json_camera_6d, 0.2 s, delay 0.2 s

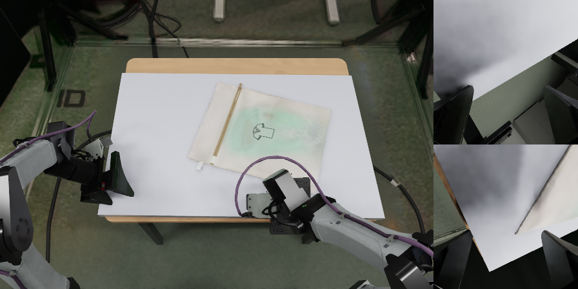R 223 155 875, 7 3 100, -2 -100 3, 87. L -261 136 866, 61 33 72, 79 -33 -52, 87. Camera 893, 1 -45 -89
{"right": {"position": [0.223, 0.155, 0.875], "rotation": [-0.997, 0.017, 0.074, -0.015, -0.999, 0.030], "gripper": 0.087}, "left": {"position": [-0.261, 0.136, 0.866], "rotation": [-0.059, -0.885, 0.462, 0.787, -0.326, -0.524], "gripper": 0.087}}

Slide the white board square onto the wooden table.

{"right": {"position": [0.232, 0.171, 0.872], "rotation": [-0.994, 0.019, 0.104, -0.011, -0.997, 0.078], "gripper": 0.087}, "left": {"position": [-0.293, 0.138, 0.882], "rotation": [-0.033, -0.905, 0.424, 0.868, -0.236, -0.436], "gripper": 0.087}}
